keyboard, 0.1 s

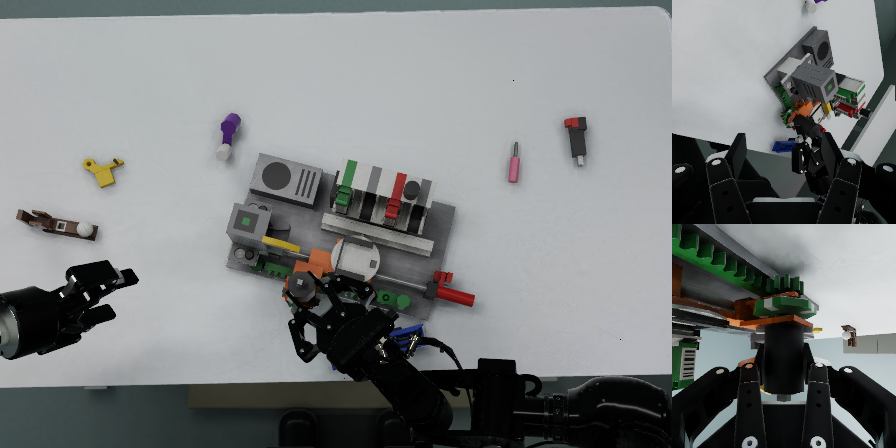R -46 1155 150, -58 50 64, -73 1 -68, 37. L -273 1030 126, 59 74 32, 54 -66 53, 70. Camera 1243, 0 98 21, 100 0 0

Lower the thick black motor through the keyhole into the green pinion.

R> x37
